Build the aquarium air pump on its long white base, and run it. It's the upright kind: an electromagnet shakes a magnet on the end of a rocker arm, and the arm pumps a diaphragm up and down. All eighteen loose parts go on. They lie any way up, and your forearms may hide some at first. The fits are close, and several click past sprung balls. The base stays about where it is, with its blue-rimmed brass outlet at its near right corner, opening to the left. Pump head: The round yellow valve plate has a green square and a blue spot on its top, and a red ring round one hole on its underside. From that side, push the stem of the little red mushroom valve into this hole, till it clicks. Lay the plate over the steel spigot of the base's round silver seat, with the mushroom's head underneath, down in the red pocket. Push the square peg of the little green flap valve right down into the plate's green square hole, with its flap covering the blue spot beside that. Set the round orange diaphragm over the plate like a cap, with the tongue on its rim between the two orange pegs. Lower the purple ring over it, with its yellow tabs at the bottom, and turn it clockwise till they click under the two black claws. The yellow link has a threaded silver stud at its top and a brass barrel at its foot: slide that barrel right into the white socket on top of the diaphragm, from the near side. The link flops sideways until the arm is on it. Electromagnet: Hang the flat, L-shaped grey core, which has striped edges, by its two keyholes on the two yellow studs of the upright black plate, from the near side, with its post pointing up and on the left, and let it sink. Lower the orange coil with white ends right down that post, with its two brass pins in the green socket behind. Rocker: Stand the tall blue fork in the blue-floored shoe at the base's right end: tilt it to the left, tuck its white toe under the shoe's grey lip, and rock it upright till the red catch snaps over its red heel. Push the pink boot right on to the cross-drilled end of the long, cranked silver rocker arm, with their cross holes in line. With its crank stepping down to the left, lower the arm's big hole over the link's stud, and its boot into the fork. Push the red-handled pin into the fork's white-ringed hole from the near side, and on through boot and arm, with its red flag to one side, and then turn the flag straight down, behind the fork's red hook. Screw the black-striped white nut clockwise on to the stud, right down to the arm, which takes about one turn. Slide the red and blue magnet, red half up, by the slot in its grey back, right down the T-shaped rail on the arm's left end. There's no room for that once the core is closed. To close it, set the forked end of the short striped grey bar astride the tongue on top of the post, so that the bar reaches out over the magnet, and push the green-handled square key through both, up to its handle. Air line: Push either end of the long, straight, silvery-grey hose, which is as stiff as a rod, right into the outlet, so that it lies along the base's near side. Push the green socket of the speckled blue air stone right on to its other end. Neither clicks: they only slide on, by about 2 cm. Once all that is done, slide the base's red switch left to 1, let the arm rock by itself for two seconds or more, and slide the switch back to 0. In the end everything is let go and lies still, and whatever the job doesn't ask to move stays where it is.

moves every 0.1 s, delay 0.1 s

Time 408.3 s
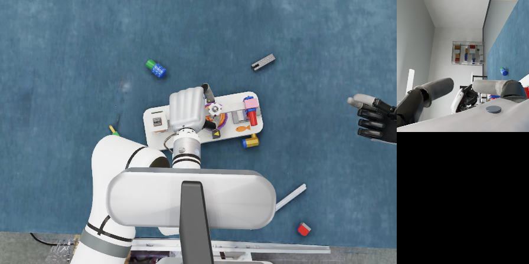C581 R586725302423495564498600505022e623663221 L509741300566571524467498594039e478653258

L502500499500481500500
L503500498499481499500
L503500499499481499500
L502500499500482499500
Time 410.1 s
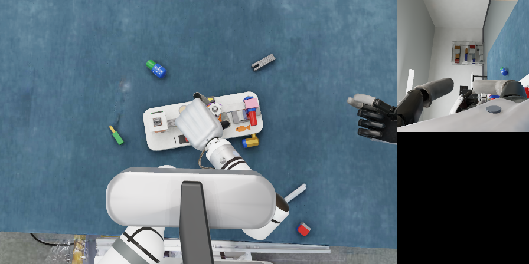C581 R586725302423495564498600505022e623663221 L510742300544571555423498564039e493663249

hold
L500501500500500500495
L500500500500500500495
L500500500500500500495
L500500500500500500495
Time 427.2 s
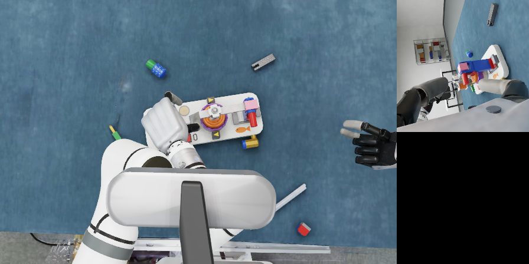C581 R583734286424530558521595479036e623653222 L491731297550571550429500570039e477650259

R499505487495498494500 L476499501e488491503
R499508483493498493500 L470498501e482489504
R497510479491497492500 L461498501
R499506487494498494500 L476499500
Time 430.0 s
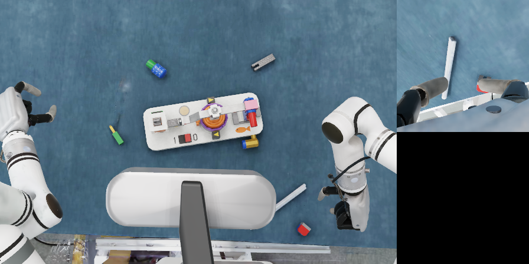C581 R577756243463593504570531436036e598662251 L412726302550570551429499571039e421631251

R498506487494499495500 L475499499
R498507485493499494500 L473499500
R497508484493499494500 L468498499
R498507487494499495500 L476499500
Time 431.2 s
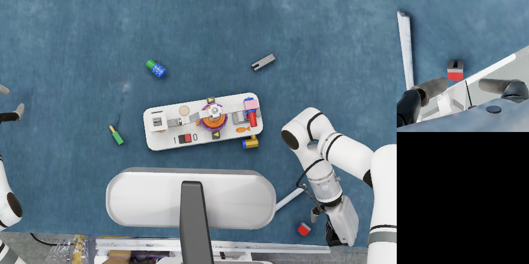C581 R575762230480597483575504434036e582675255 L397725302549571550429499571039e415629245

R498504493497499497500
R498502496
hold
hold
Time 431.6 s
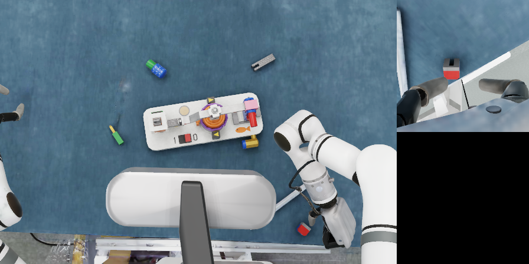C581 R575763228483597480576500435036e578677255 L396725302549571550429499571039e415629245

hold
hold
R491508498
R483514498
R481516497
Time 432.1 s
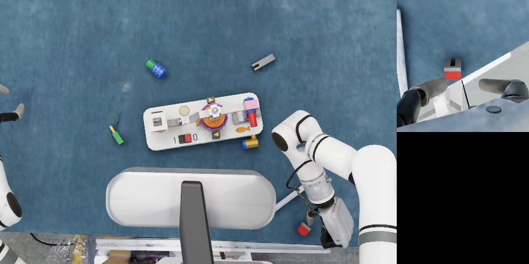C581 R573765228484597480576499435036e576679255 L396725302549571550429499571039e415629245

R488511498
R494511499
R497511500
R498511499
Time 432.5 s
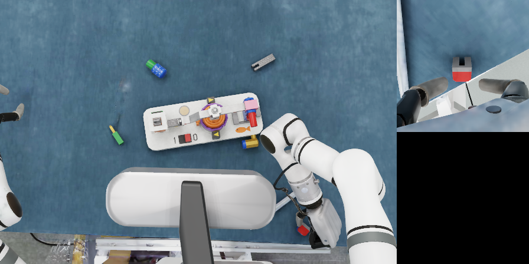C581 R568770227483597480576500435036e569683254 L396725302549571550429499571039e415629245

R498509499
R499509500
R500505500
R500505500e496498501
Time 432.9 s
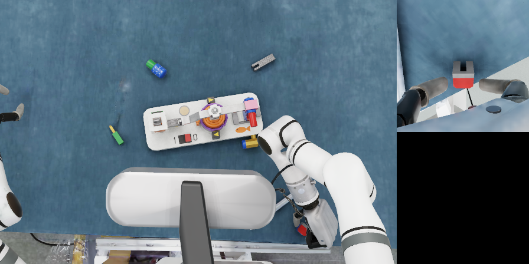C581 R567773227483597480576500435037e567686253 L396725302549571550429499571039e415629245

R500506500e495500500
R499508500
R499505500
R500502500
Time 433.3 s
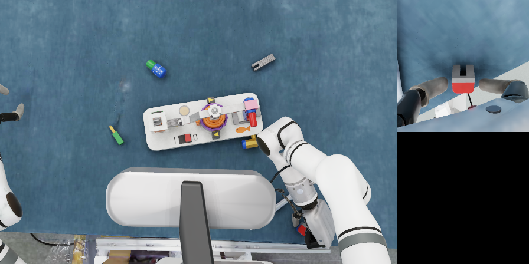C581 R567775227483597480576500435037e565686252 L396725302549571550429499571039e415629245

hold
hold
hold
R501500501501500501460
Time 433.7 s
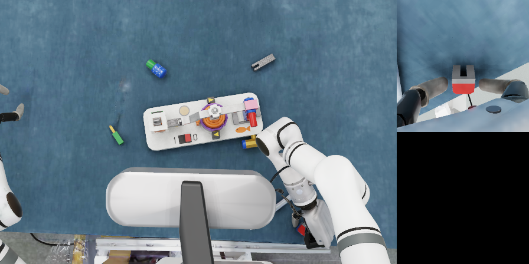C581 R567775227483597480576500435037e565687252 L396725302549571550429499571039e415629245

R501500501501500501460
R500500501500500500481
R499500500500500500481
R499500499500500500481
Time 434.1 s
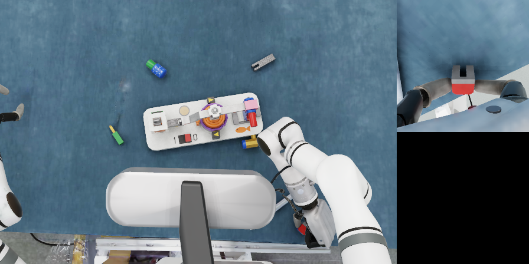C581 R567775227483597481576500435024e565686252 L396725302549571550429499571039e415629245

hold
hold
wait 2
R500484500
R499468500500501500490
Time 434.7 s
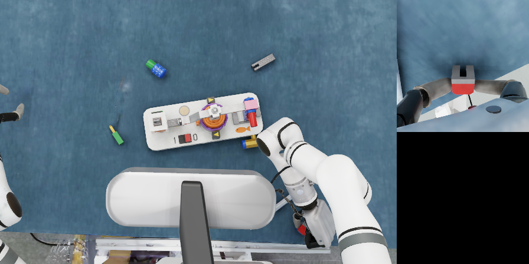C581 R567773227483597481576500435024e567685253 L396725302549571550429499571039e415629245

R491472497499507501490
R483485494500513501490
R476495492500517500490
R474499492499518501490
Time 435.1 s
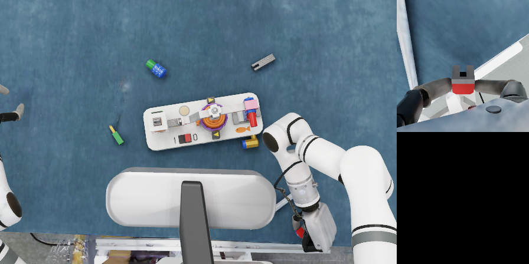C581 R563766226481597484567500426024e573680255 L396725302549571550429499571039e415629245

R472501492499519501490
R472502491500519500490
R472502493500519501490
R472501495500519501490
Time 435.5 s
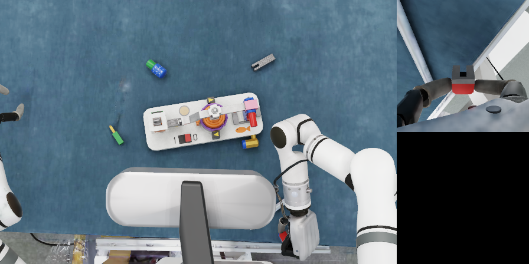C581 R552766223477597489544500410024e577681254 L396725302549571550429499571039e415629245

R473501498500519501490
R472500498500519501490
R473501500500519501490
R472501502500519501490
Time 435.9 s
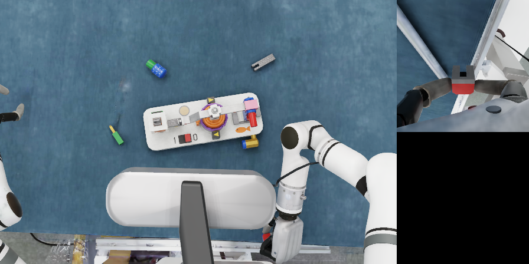C581 R541767222475597496518501402024e583683251 L396725302549571550429499571039e415629245

R472501505500519501490
R471500506500519501490
R472501509500519501490
R472501511500519501490
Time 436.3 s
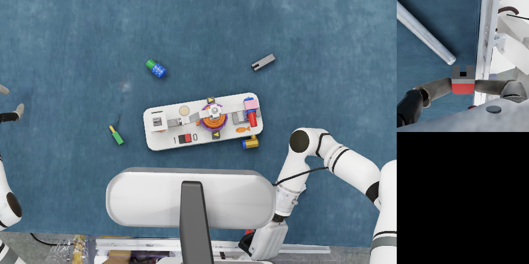C581 R530768225475597503491501400024e588684248 L396725302549571550429499571039e415629245

R472501513500519500490
R471500515500519501490
R471501517500519501490
R471501518500519501490
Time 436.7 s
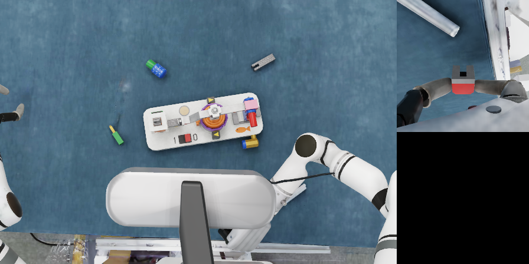C581 R519768231477597510464501407024e592687245 L396725302549571550429499571039e415629245

R470500519500519501490
R470500521500519501490
R470501523500518501490
R471501523500518501490
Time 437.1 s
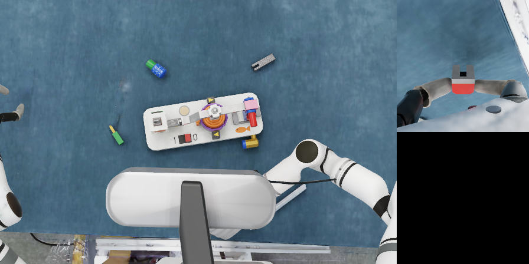C581 R509769240480597516440501420024e593689242 L396725302549571550429499571039e415629245

R481499514500511501490
R483499512500510501490
R481500515499512500490
R480500516500512501490
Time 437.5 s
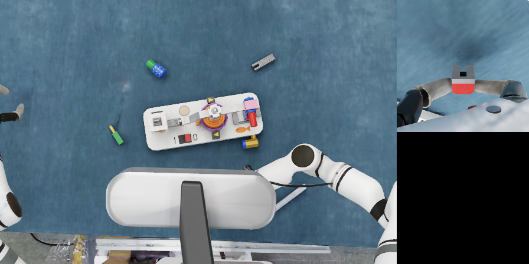C581 R501769248483597519426501432024e593691240 L396725302549571550429499571039e415629245

R488500508500506501490
R490500505500505501490
R490500507500506500490
R489500507500505500490
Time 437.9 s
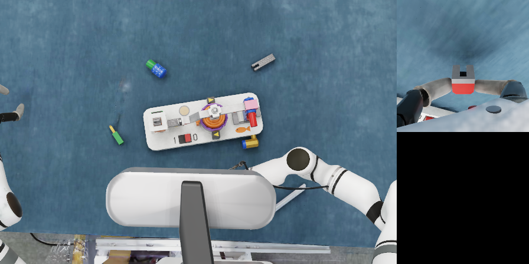C581 R497770253485597521419501441024e592693240 L396725302549571550429499571039e415629245

R491500505500504500490
R492500504500504500490
R493500504500503501490
R493500503500502501490
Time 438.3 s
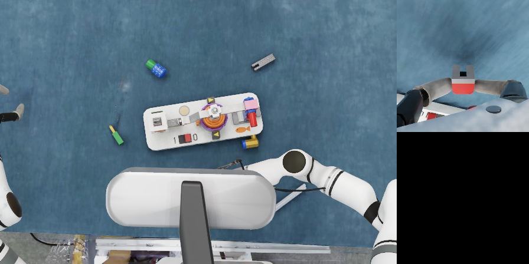C581 R494770256487597523415501447024e591693240 L396725302549571550429499571040e415629245

R494500504499503500490
R495500503499503500490
R496500501
R498500499
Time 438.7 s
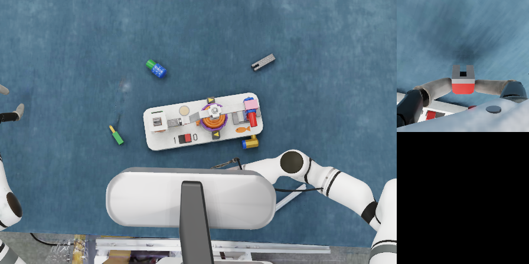C581 R492770257487597523414501449024e590694240 L396725302549571550429499571040e415629245

hold
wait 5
R499504500
R499508500
R500509499
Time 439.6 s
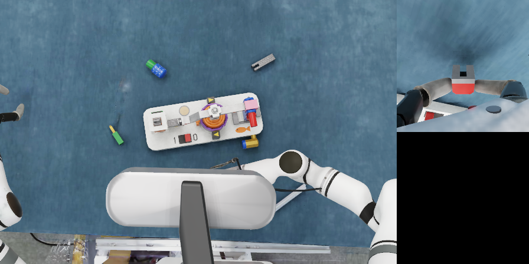C581 R492771257487597523414500450024e589694240 L396725302549571550429499571040e415629245

R500508499
R499506499
R499506500
R500507500
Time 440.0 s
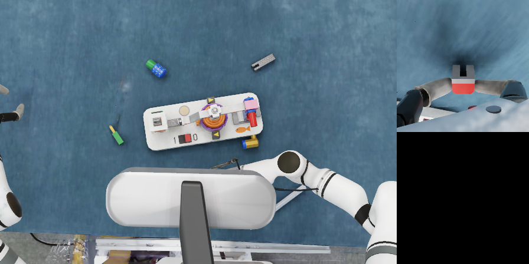C581 R492774257487597522414500450024e587696239 L396725302549571550429499571040e415629245

R500505500
hold
hold
hold
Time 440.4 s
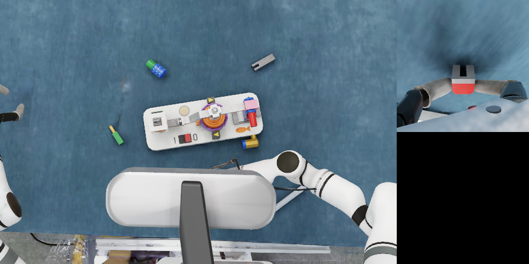C581 R492775257487597522414500450024e586697238 L396725302549571550429499571040e415629245

hold
R500500500501500500521
R500500500501500500521
R500500499500500500517
R501500500500500499505
hold
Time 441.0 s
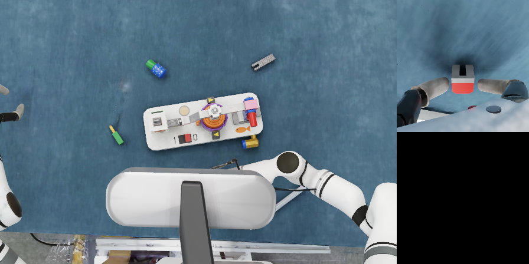C581 R492775257487597522413500450034e587697238 L396725302549571550429499571040e415629245

hold
hold
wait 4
R501484498
R502468496
